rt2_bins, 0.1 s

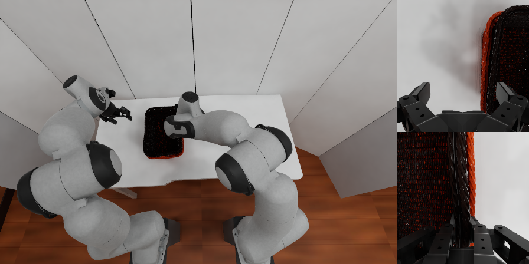R 511 104 113, -2 23 -97, 6 -97 -23, 10. L 530 396 217, 1 -27 -96, 7 -96 27, 85. Camera 8 -12 1117, 44 1 -90, -1 -100 -2

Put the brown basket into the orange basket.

0 128 128 128 128 128 128 107 128 128 128 128 128 128 0
